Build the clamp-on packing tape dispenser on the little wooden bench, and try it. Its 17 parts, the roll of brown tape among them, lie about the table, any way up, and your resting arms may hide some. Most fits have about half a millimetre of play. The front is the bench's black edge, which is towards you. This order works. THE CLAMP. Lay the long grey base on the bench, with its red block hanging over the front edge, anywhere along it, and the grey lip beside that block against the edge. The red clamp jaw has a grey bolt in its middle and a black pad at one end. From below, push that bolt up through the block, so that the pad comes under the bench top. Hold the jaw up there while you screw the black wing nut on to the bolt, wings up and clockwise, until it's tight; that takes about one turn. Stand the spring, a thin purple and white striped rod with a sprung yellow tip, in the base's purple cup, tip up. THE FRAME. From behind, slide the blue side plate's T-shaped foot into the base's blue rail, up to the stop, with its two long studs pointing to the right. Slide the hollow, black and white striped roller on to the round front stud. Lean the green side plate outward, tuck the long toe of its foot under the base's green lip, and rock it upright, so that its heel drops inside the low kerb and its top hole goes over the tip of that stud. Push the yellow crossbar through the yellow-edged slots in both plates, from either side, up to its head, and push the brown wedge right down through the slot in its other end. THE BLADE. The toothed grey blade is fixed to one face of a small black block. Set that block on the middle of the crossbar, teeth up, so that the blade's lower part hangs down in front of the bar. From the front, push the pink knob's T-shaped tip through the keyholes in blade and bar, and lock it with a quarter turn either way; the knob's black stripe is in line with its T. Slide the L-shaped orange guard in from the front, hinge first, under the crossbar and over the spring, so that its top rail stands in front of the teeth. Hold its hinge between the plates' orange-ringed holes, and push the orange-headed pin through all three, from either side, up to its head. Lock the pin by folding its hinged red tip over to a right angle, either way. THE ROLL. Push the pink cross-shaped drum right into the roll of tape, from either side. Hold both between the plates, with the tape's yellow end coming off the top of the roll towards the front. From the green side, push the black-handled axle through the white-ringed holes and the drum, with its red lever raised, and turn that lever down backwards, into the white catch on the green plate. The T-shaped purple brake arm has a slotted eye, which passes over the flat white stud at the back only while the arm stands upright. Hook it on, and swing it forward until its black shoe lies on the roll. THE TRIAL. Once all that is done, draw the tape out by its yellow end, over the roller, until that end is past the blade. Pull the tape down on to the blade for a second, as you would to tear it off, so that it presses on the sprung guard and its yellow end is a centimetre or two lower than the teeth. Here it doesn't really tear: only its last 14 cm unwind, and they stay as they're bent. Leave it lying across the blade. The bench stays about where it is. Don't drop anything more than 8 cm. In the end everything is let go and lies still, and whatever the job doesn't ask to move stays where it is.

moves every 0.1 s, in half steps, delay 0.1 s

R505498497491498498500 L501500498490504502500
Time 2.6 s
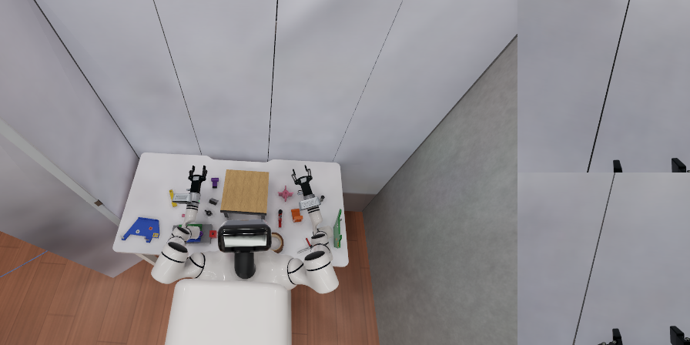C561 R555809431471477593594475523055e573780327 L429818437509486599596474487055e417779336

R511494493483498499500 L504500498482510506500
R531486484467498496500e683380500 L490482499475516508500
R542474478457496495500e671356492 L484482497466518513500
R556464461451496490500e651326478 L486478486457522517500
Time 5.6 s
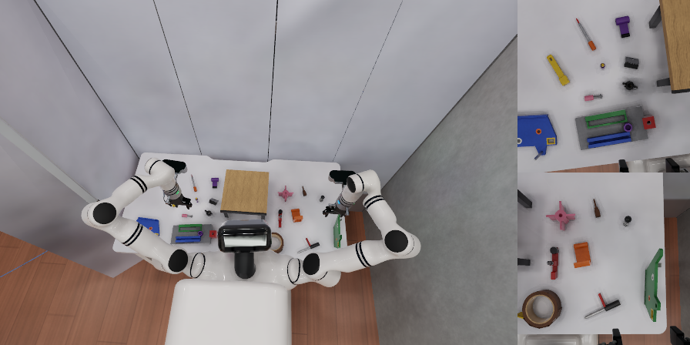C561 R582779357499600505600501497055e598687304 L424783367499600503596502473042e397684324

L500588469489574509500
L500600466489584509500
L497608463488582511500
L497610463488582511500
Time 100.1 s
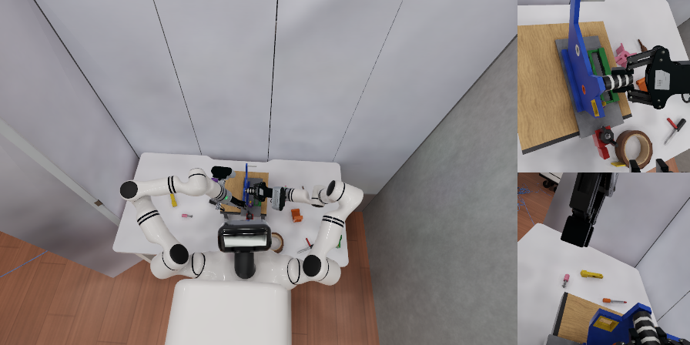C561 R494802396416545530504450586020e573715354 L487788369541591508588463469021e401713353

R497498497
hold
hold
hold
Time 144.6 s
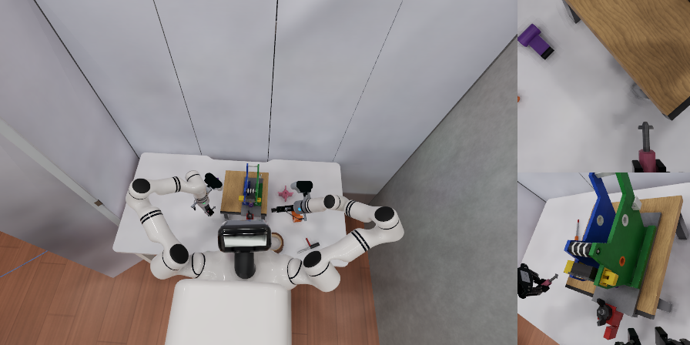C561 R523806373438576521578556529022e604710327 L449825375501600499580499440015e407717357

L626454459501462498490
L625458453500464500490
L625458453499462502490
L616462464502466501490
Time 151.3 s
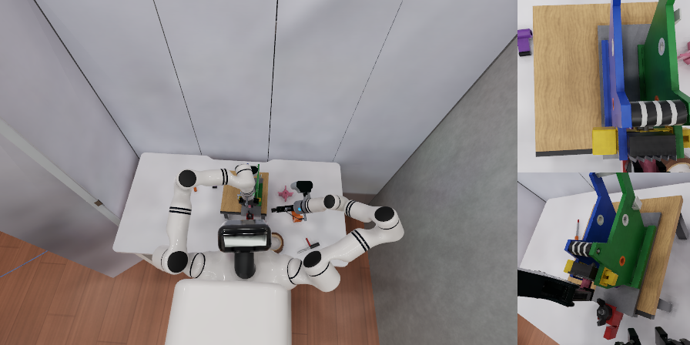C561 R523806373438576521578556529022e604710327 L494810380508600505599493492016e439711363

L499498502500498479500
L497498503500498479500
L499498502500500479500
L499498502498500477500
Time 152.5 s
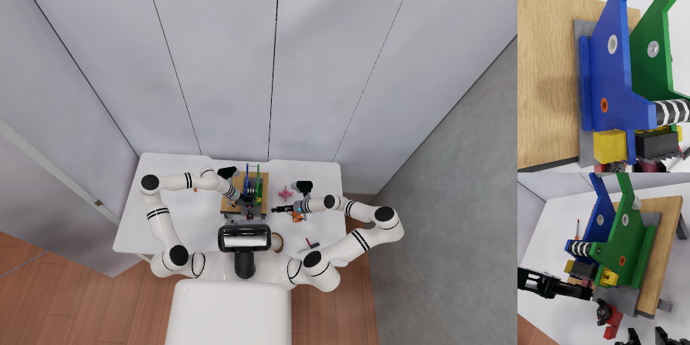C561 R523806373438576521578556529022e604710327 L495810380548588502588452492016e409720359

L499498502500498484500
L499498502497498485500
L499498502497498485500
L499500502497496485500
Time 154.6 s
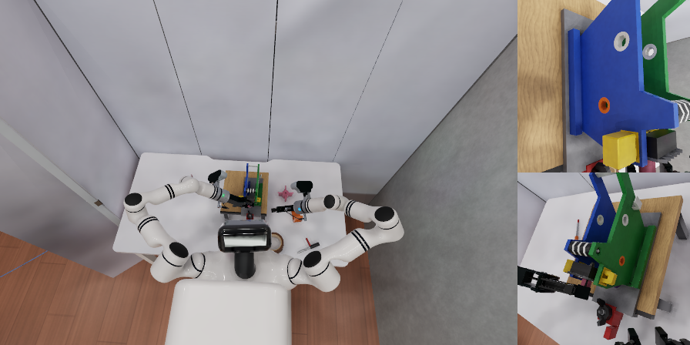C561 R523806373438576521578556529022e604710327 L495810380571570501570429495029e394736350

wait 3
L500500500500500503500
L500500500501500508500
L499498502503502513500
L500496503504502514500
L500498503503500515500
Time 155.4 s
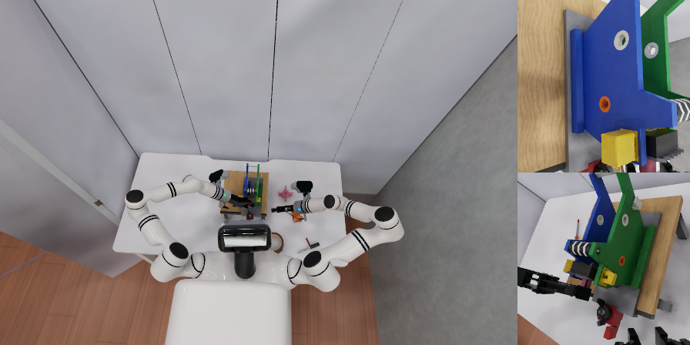C561 R523806373438576521578556529022e604710327 L495810379565576501576436495029e397731353

L500498503503502515500
L500496503504502514500
L499498502501500514500
L500498503501502514500
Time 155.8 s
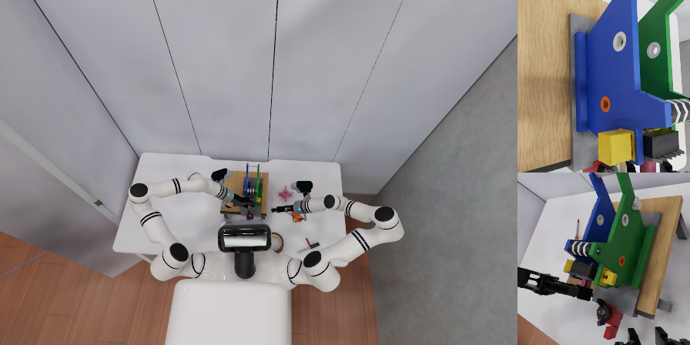C561 R523806373438576521578556529022e604710327 L495810379558582501582443494029e402725356

L500498503503502515500
L500498503503500515500
L502498501503500515500
L501500498501502517500
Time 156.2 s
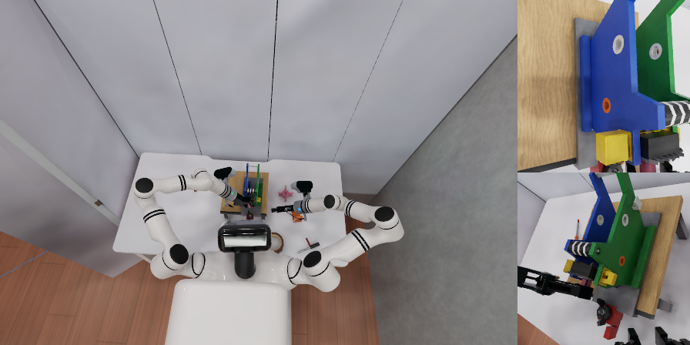C561 R523806373438576521578556529022e604710327 L494810380548587503587452494029e408720358

L501500498501502517500
L503498503503500515500
L503498503503502518500
L500498503503502518500
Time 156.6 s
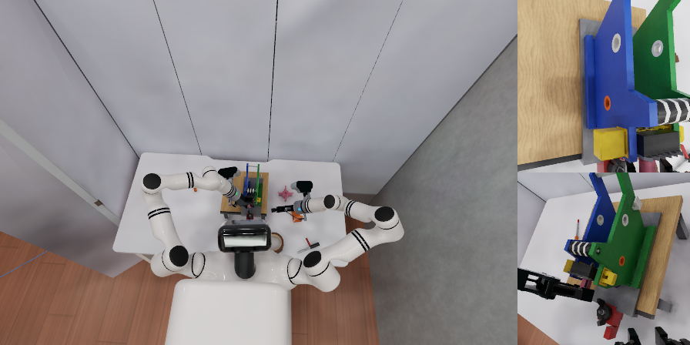C561 R523806373438576521578556529022e604710327 L494810380537593503593463493029e415715361

L502498501503500518500
L500500503502500520500
L503500503502502520500
L503500500502500523500
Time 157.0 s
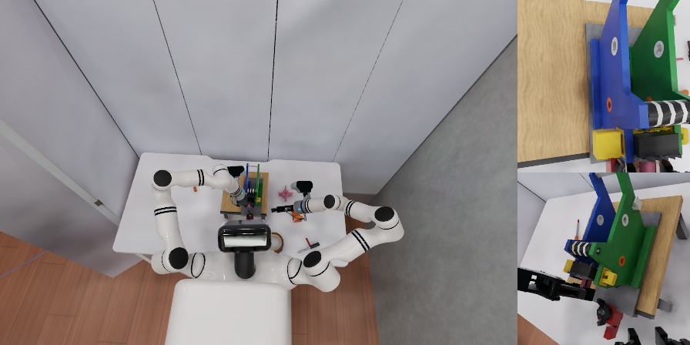C561 R523806373438576521578556529022e604710327 L494810380524597504597476492029e426712362

L501500498502500523500
L504498498502500523500
L501500498502500523500
L504500498502500520500
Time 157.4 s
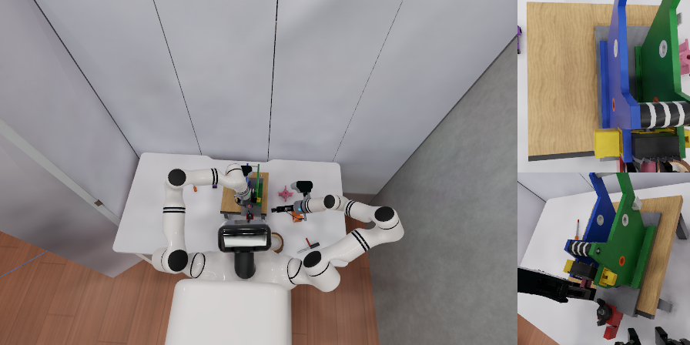C561 R523806373438576521578556529022e604710327 L494810380508600505599492492029e438710363

L501500498500500521500
L501500498501500514500
L504502498
L499500502
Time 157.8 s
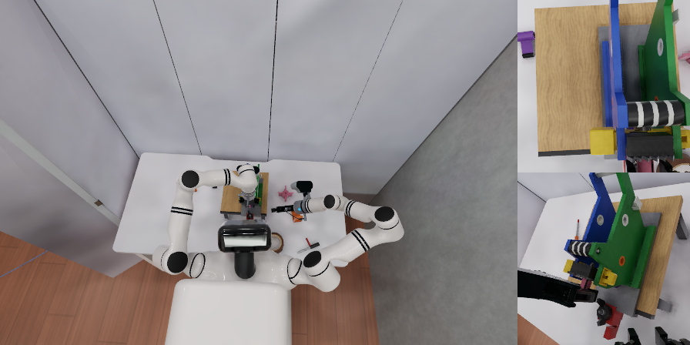C561 R523806373438576521578556529022e604710327 L494810380499600506600501492029e446710362

hold
hold
L499500502500498500470
L499500502500498500470
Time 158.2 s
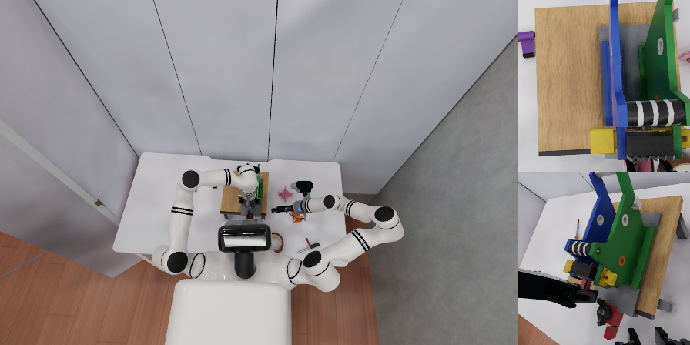C561 R523806373438576521578556529022e604710327 L494810380499600506600501492016e446710362

L499500502500500500484
L500500500500500500485
L500500500500500500485
L500500500500500500485
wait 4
L500500500500500494505
L500500500501500490500
L499500502500500484500
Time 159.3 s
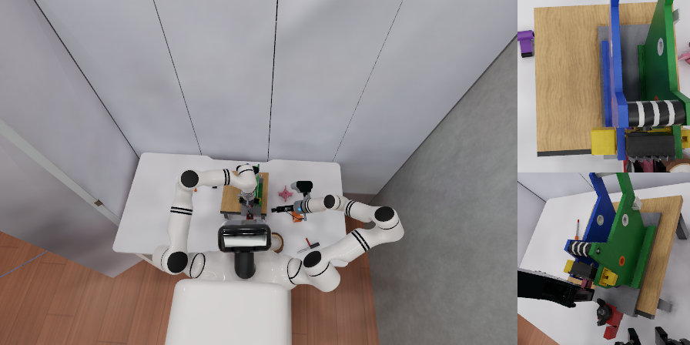C561 R523806373438576521578556529022e604710327 L494810380502600506600498492016e443710362

L500500500498500480500
L499500502498498477500
L499500502498498477500
L499500502498500477500
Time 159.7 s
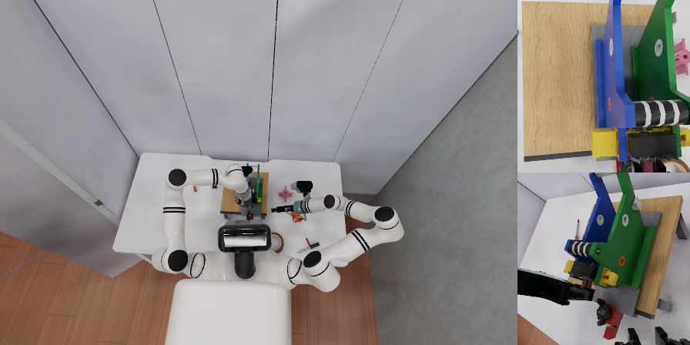C561 R523806373438576521578556529022e604710327 L494810380517598505598484492016e432711363

L499500502498500477500
L497500500500498479500
L497500500498498480500
L497500500498500480500
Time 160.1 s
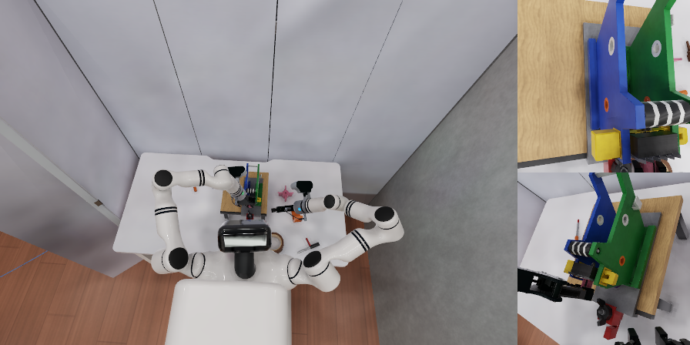C561 R523806373438576521578556529022e604710327 L495810380533594504594467492016e420714362

L497500500498498480500
L497500500498498480500
L497500500497498482500
L497500500499498483500
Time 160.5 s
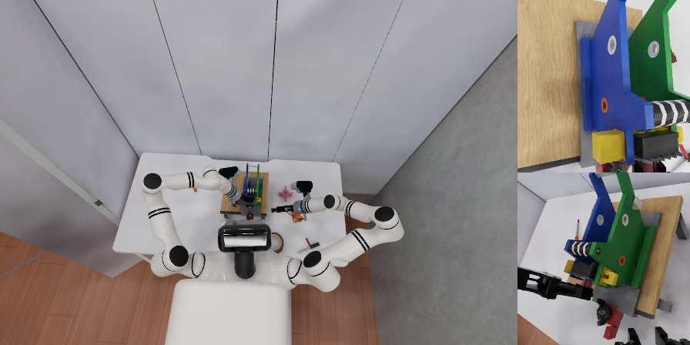C561 R523806373438576521578556529022e604710327 L495810380545589502589455492016e411718359

L497500500499498483500
L498500499499498483500
L498500499497498485500
L498500499499498486500
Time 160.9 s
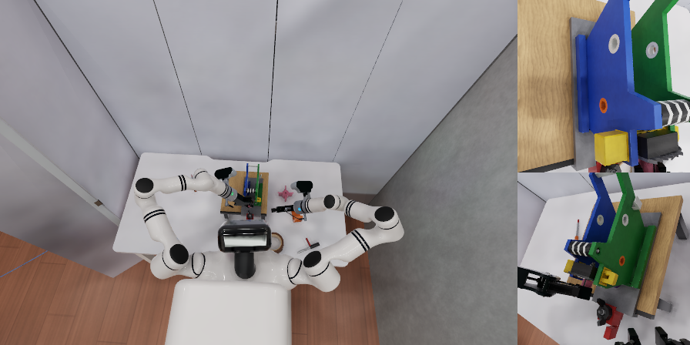C561 R523806373438576521578556529022e604710327 L495810380554584502584447492016e405723357

L499500502499498486500
L498500499499500486500
L500500500497498485500
L500500500497498485500
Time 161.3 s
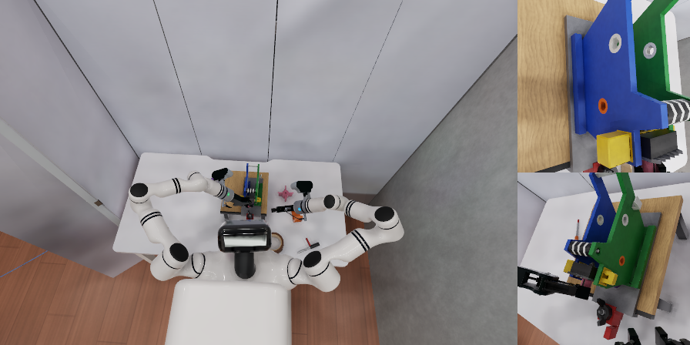C561 R523806373438576521578556529022e604710327 L495810380562579501579439492016e399728354

L500500500497496485500
L501500498497496485500
L501500498497498485500
L500502500498498490500
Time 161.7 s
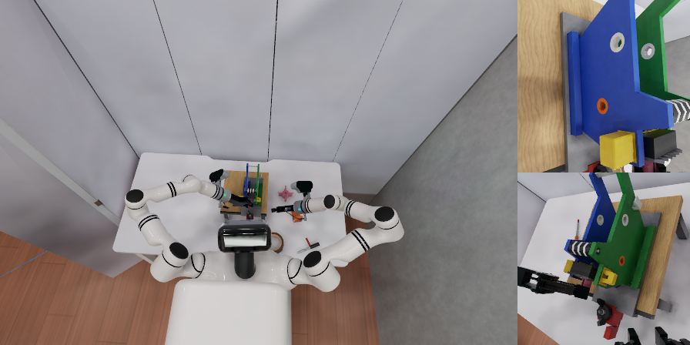C561 R523806373438576521578556529022e604710327 L495810380570572501572431493016e395734351

hold
hold
hold
hold
R516512508505502494514 L500498500501500498514
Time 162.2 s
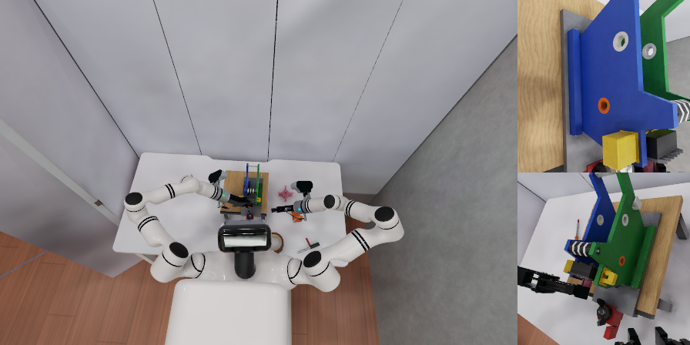C561 R523806373438576521578556529022e604710327 L495810380571571501571430494016e394736350

R534524515509504489514 L500498500501500498514
R553536527513506485508 L501498498500500500510
R568548534515510482500
R582558545518510479500 L487490497
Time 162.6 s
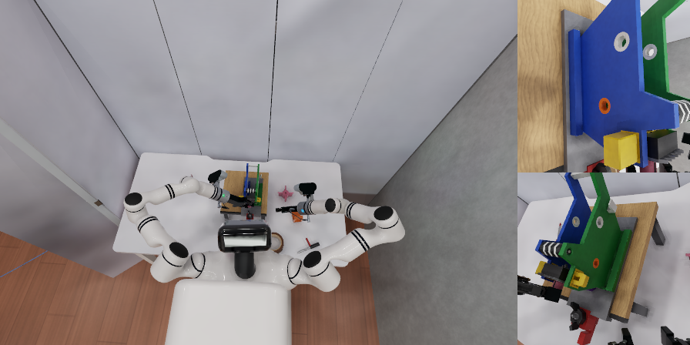C561 R537816379450581532586542528035e602710328 L495809380571570501570429494029e393735349

R590562552519510477500 L471480497
R593564557521512475500 L448470493
R589562559521510475500 L435462490
R580560567522508477500 L441456477514506509500
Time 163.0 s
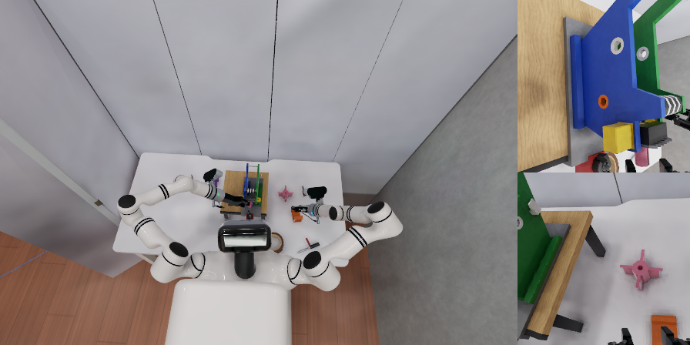C561 R556829388467583545594524525035e599713334 L487803379571570501570429493029e389730345

R580566567521510475500 L454454464527514515500
R561568561518510479500 L474456463530514514500
R542566562517508480500 L484466469528510513500
R517564551510504488500 L493474474522510511500
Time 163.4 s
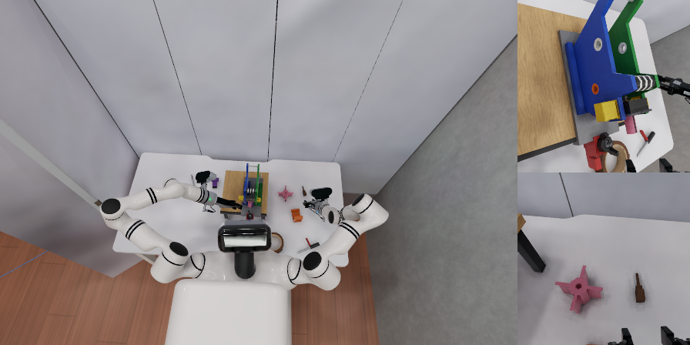C561 R573842401486580558598504519035e592723344 L481795370565575508574439474029e384719338

R496560546505502494500 L496480483516508508500
R493550530 L498490493509504505500
R490542518
R494524508
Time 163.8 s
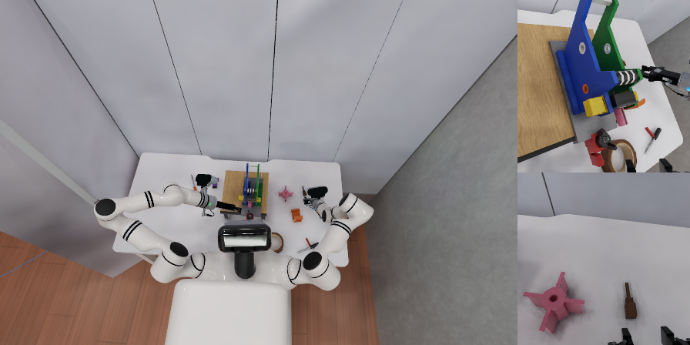C561 R572852409489579560598500518035e587733349 L481792368563577512576444467029e384713335

R497510500
hold
hold
hold
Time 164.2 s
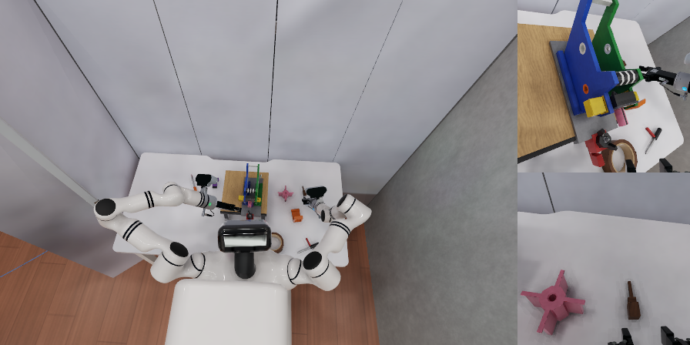C561 R572853410489579560598500518035e586737349 L481792368563577512576444467029e384713335

hold
R498512512
R495524525
R491536532
R490544536
R491540526
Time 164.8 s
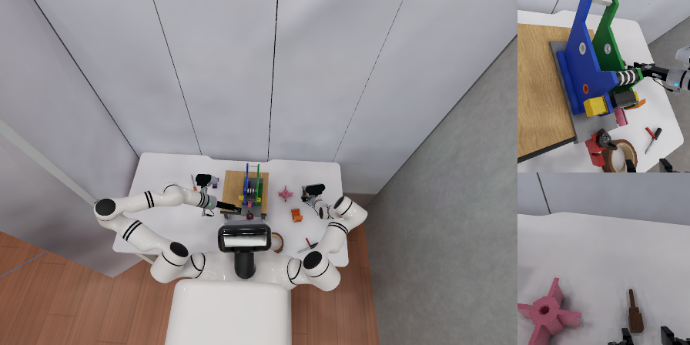C561 R571859418489579561598501517035e584742349 L481792368562577512576444467029e384713335

R494536513
R495526506
R499518502
R500510500
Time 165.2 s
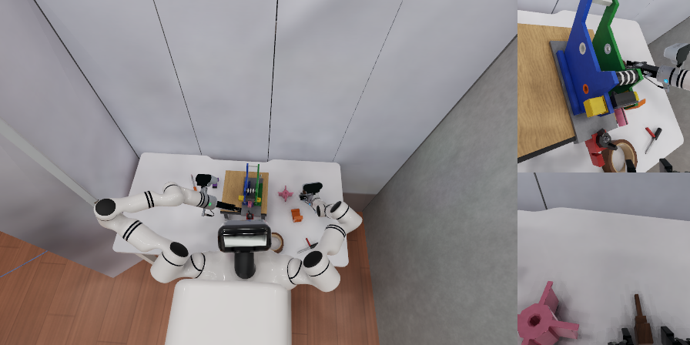C561 R570864420489579560598500518035e583749347 L481792368562577512576444467029e384713335

R500504500
hold
hold
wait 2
R500498500500500503465
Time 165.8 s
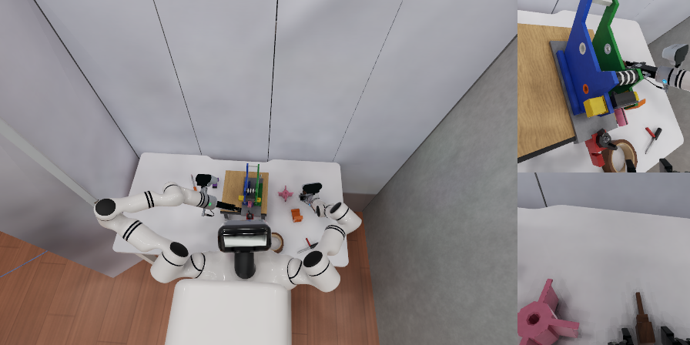C561 R570864420489579560598500518035e583750347 L481792368562577512576444467029e384713335

R500498500500500503465
R510502498500502497479
R504502498498502499485
R488502498499498502485
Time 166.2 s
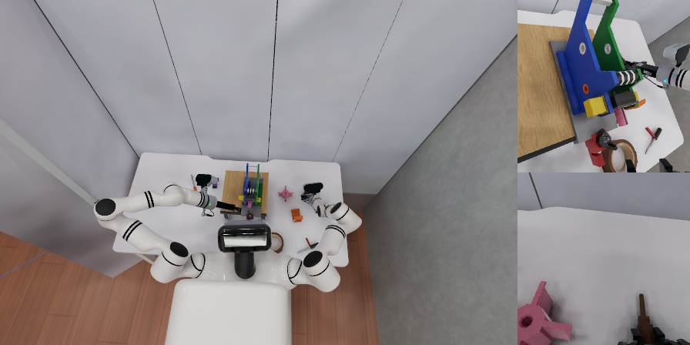C561 R570864420489579560598501517016e583750347 L481792368562577512576444467029e384713335

R495502496500498500485
hold
hold
hold
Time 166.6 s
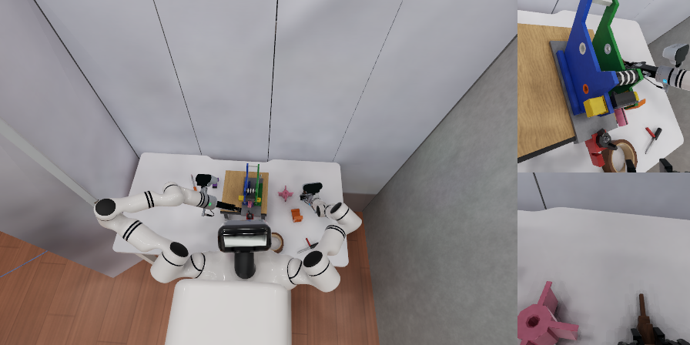C561 R570864420489579561598501517016e583750347 L481792368562577512576444467029e384713335

hold
hold
hold
R500480500
R500458500
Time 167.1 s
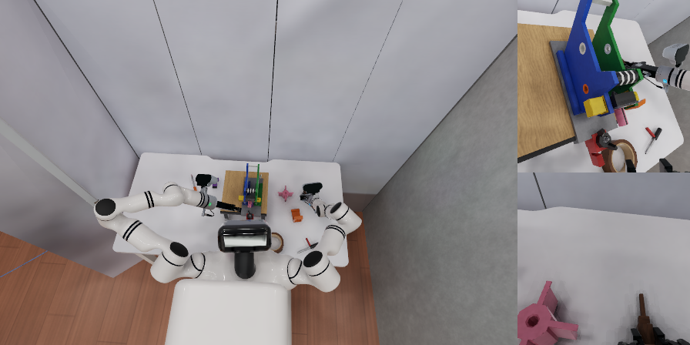C561 R570864418489580559598501518016e584747348 L481792368562577512576444467029e384713335

R496424505498508509490
R497400510497514516490
R492392491484528531490
R482394472471540547490
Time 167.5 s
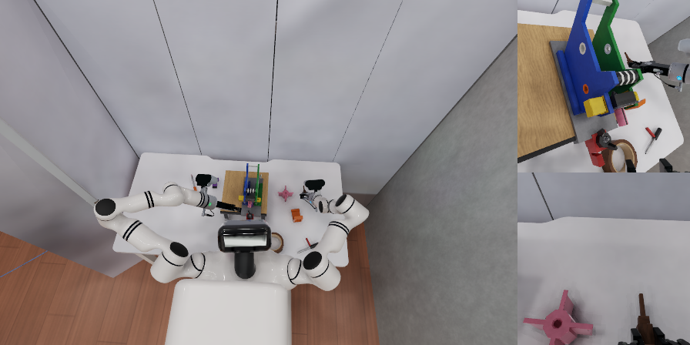C561 R566849414483583553598517506016e588733347 L481792368562577512576444467029e384713335

R481402461466542550490
R484414450463544550490
R469420450459542549490
R458418454460540548490
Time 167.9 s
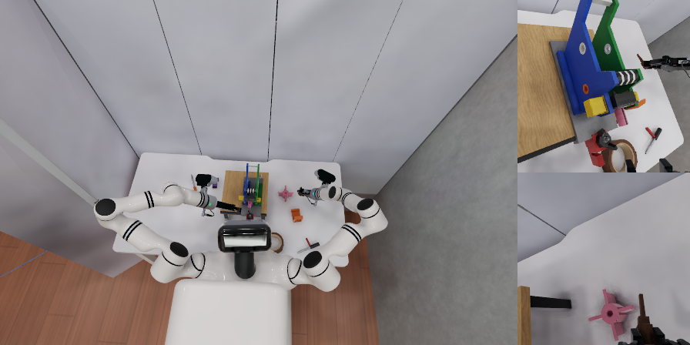C561 R557830404463586536581548468016e598722338 L481792368562577512576444467029e384713335

R446416462460536545490
R440418466458534543490
R430414475459532539490
R426414477459532536490
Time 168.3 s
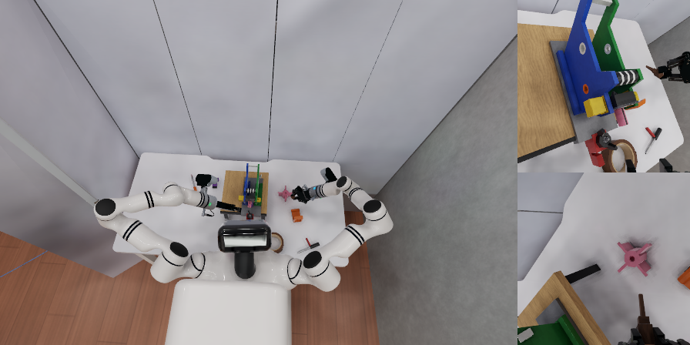C561 R543814394443580520551553432016e599717336 L481792368562577512576444467029e384713335

R419414482460532532490
R416418485458530528490
R407418487458528528490
R404422490458530525490
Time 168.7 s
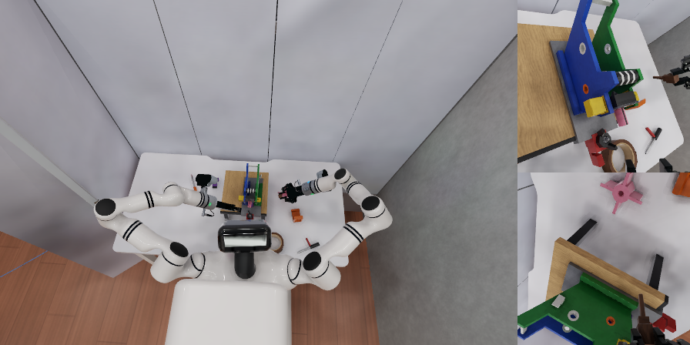C561 R525798388430570510521533408016e596712338 L481792368562577512576444467029e384713335

R407436493461530519490
R410446498463528516490
R428478505471524512490
R444506505478520510490
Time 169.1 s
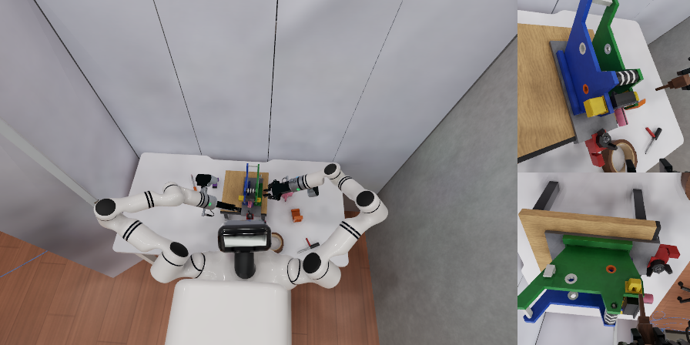C561 R508788386423563506498506400016e592709341 L481792368562577512576444467029e384713335

R472526505488512505490
R491532505
R501522508
R501506508
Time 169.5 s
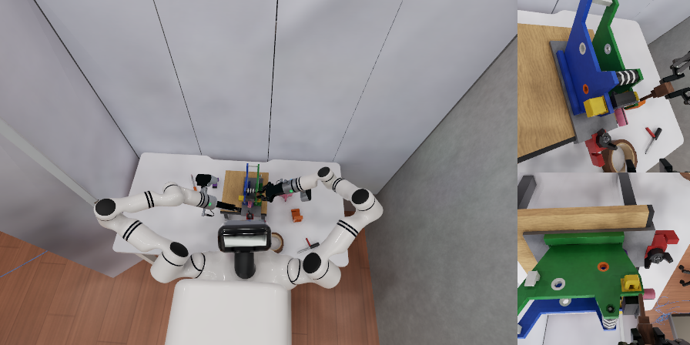C561 R504793386421561505493500400016e590712343 L481792368562577512576444467029e384713335

R502500510
R502500510
R502498510
R501498508
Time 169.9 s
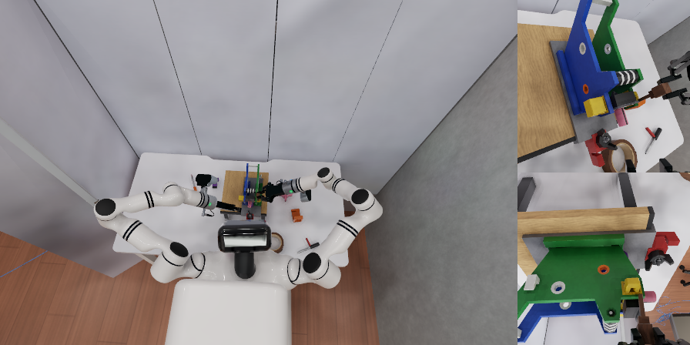C561 R504793386421561506493500400016e590712343 L481792368562577512576444467029e384713335

R500500506
hold
hold
hold
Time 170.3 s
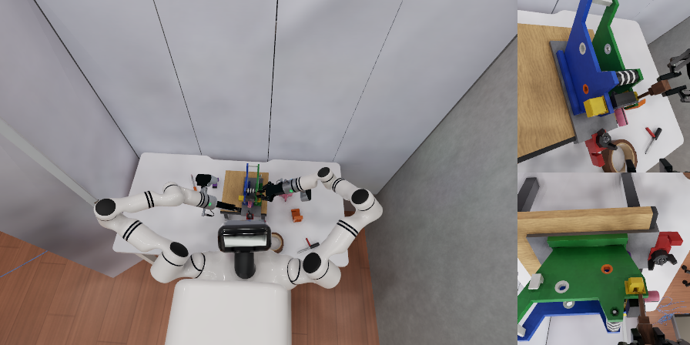C561 R504793387421562506492501400016e591712343 L481792368562577512576444467029e384713335

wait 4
R502500501507504501490
R502500501516508500490
R504500501508508499490
R506500502
R503498503
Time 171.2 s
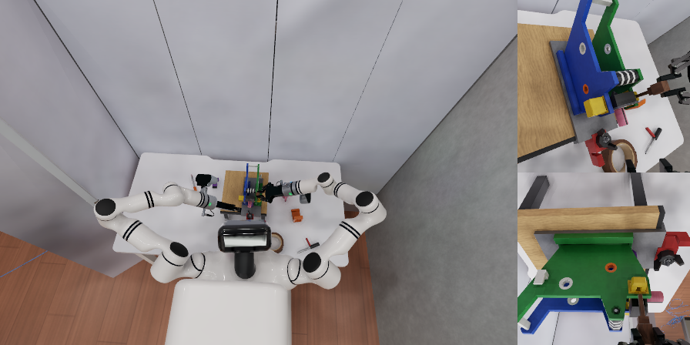C561 R504793387422561513489507401015e593712341 L481792368562577512576444467029e384713335

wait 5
R501506498
R500512500500498500490
R500512500
R500508500
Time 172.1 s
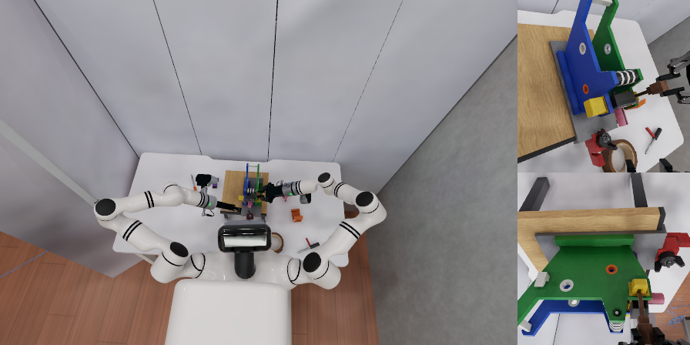C561 R504795387422561513489507401015e593713341 L481792368562577512576444467029e384713335

R500506500
R502506501
R502508501
R502512501
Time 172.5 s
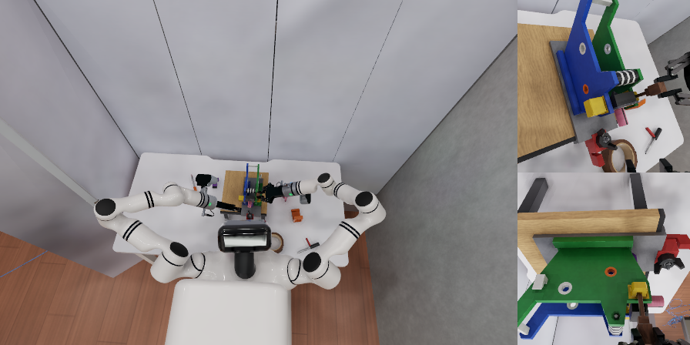C561 R504796387422561513489507401015e593714342 L481792368562577512576444467029e384713335

R500514503
R500516503
R502516501
R502514501
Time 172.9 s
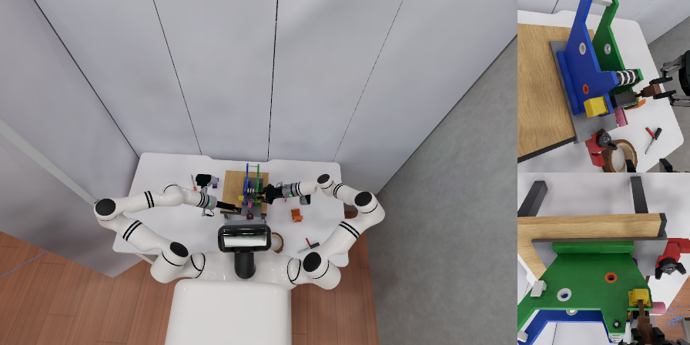C561 R504798387422561513489507401015e593715342 L481792368562577512576444467029e384713335

R500514503
R500514503
R502516501
R502516501
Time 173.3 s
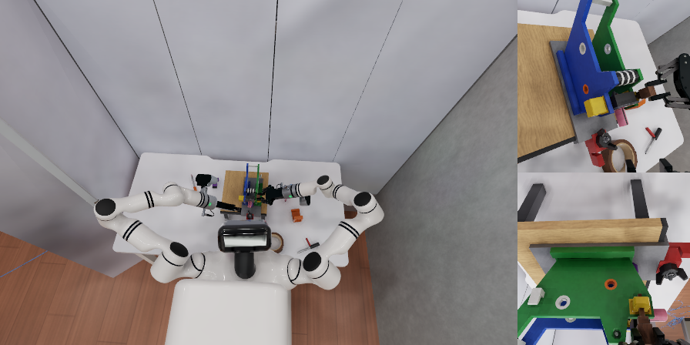C561 R504801387422561513489507401015e593717342 L481792368562577512576444467029e384713335

R502514501
R502508501
R502504501
R500504503
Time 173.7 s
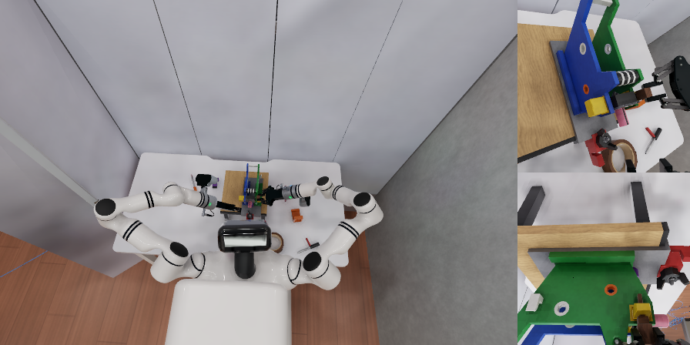C561 R505802387422561513489507401015e593718343 L481792368562577512576444467029e384713335

R500504503
hold
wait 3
R502500501500500500514 L491502495495504496500
R502500501500500500506 L482504490491510492500
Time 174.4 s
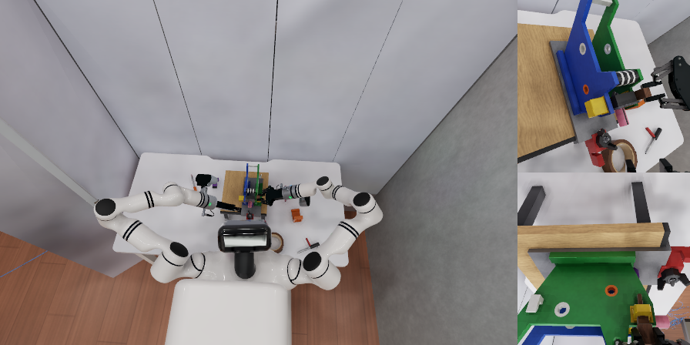C561 R505802387422561513489507401017e593719343 L481792368564576510574443464029e383715334

L461508491483510486500
L448506490481512482500
R517486496 L436504504485510480500
R532474493 L435498516494512476500
